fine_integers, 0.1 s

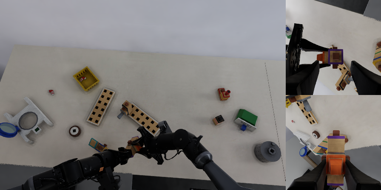R 190 -13 164, 2 72 -69, -66 -51 -55, 31. L 150 38 205, 31 -50 -81, -14 81 -56, 56. Camera 71 -36 966, 39 2 -92, 6 -100 0
18958,-1261,16446,-22088,8369,3249,3059,14997,3841,20492,-3345,27375,-8205,5597

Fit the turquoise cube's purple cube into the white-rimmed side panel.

18988,-1263,16490,-22081,8374,3243,0,15237,3634,19733,-3530,27523,-8096,5501
